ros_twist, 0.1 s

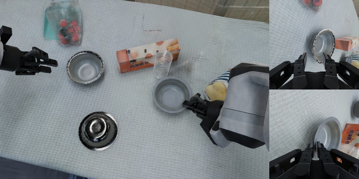R 489 -105 52, 28 62 -73, 30 67 68, 8. L 484 376 100, 35 -59 -73, 37 -63 68, 36. Camera 206 4 785, 37 10 -92, 26 -96 0

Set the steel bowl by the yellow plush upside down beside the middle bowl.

right_twist: {linear: {x: -0.010, y: -0.012, z: 0.051}, angular: {x: 0.00, y: 0.00, z: 0.00}}
right_gripper: {position: 0.000}
left_twist: {linear: {x: 0.000, y: 0.000, z: 0.000}, angular: {x: 0.00, y: 0.00, z: 0.00}}
left_gripper: {position: 0.036}
